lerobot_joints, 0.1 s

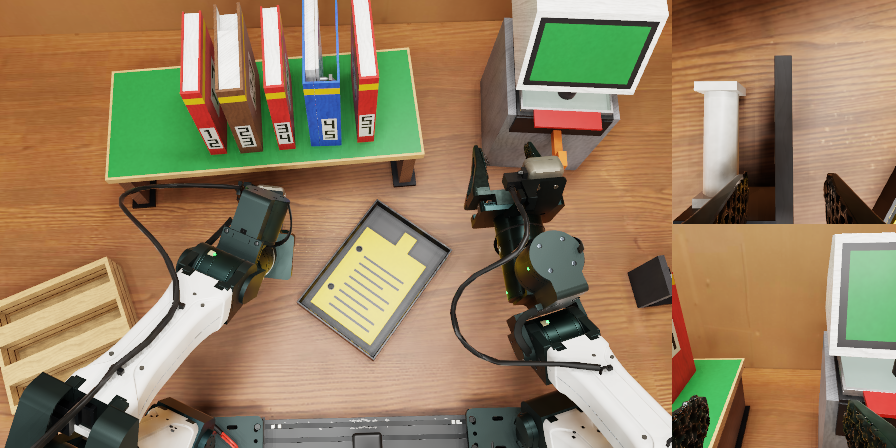R joints 16 60 17 42 13 0, 344 -193 253, 100 5 -1, 5 -100 1, 66. L joints -26 80 41 -25 -8 -15, 288 138 89, 46 -7 -88, -15 -99 0, 36. Camera 16 22 931, 34 1 -94, -3 -100 -2
{"right_j1.pos": 16.1, "right_j2.pos": 60.4, "right_j3.pos": 17.2, "right_j4.pos": 42.4, "right_j5.pos": 12.8, "right_j6.pos": -0.4, "right_grip.pos": 68, "left_j1.pos": -25.6, "left_j2.pos": 79.5, "left_j3.pos": 40.8, "left_j4.pos": -24.8, "left_j5.pos": -7.9, "left_j6.pos": -14.7, "left_grip.pos": 37}

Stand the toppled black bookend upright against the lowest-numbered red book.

{"right_j1.pos": 16.1, "right_j2.pos": 60.4, "right_j3.pos": 17.2, "right_j4.pos": 42.4, "right_j5.pos": 12.8, "right_j6.pos": -0.4, "right_grip.pos": 68, "left_j1.pos": -25.5, "left_j2.pos": 79.8, "left_j3.pos": 40.7, "left_j4.pos": -24.4, "left_j5.pos": -7.7, "left_j6.pos": -14.8, "left_grip.pos": 37}
